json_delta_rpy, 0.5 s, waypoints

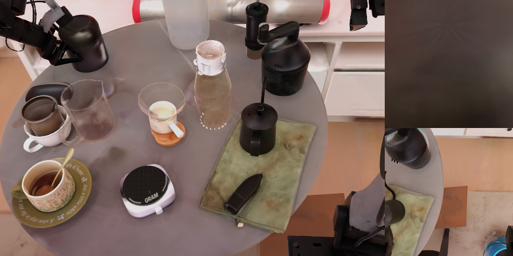R 276 -437 304, 46 3 -89, 3 -100 -2, 98. L 530 250 64, 39 -56 -73, -81 -59 2, 97. Camera -254 -202 684, 63 12 -77, 8 -99 -9

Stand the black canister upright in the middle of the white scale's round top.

{"right": {"position": {"x": 0.1, "y": 0.0, "z": 0.1}}, "left": {"position": {"x": -0.3, "y": 0.1, "z": -0.5}, "rotation": {"roll": 0.1, "pitch": 0.1, "yaw": 0.0}, "grip": 0.70}}
